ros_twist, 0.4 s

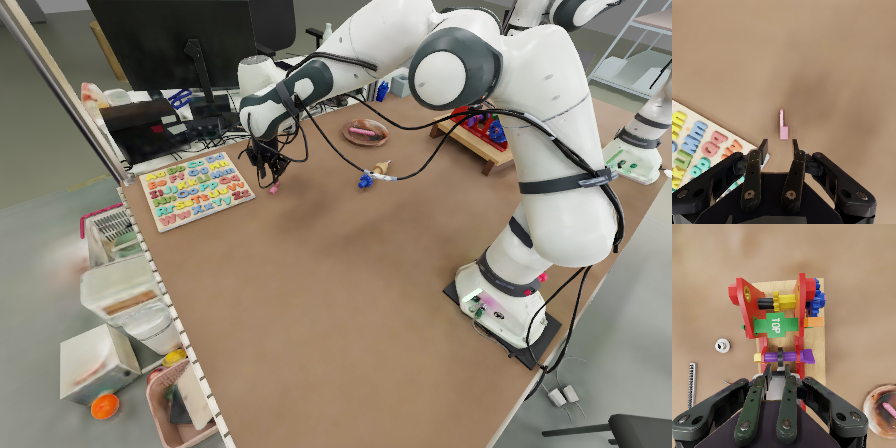R 445 -93 220, -7 -2 -100, 14 99 -3, 25. L 665 783 64, 0 0 -100, -89 -46 0, 44. Camera 4 1086 669, 47 -45 -76, -62 -78 7

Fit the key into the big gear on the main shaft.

right_twist: {linear: {x: 0.000, y: 0.000, z: 0.000}, angular: {x: 0.00, y: 0.00, z: 0.00}}
right_gripper: {position: 0.025}
left_twist: {linear: {x: -0.015, y: 0.018, z: -0.023}, angular: {x: -0.49, y: -0.31, z: -0.01}}
left_gripper: {position: 0.044}
